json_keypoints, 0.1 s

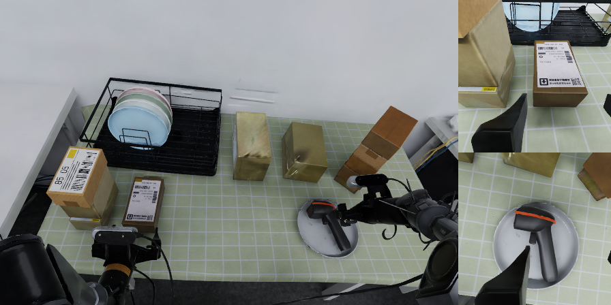R 273 -441 120, 40 0 -91, 5 -100 2, 99. L 278 138 76, 85 -11 -51, -14 -99 -2, 99. Camera 0 4 765, 60 -16 -79, -12 -99 11
{"right": {"points": [224.7, -440.9, 229.7, 270.6, -381.4, 118.9, 276.1, -499.9, 121.0]}, "left": {"points": [175.8, 151.3, 137.2, 270.0, 79.4, 74.9, 286.4, 196.8, 77.1]}}

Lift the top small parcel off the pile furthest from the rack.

{"right": {"points": [235.5, -444.2, 256.9, 289.9, -390.5, 146.6, 283.9, -509.9, 150.5]}, "left": {"points": [174.6, 152.3, 145.8, 268.7, 79.9, 83.3, 285.3, 198.5, 85.8]}}
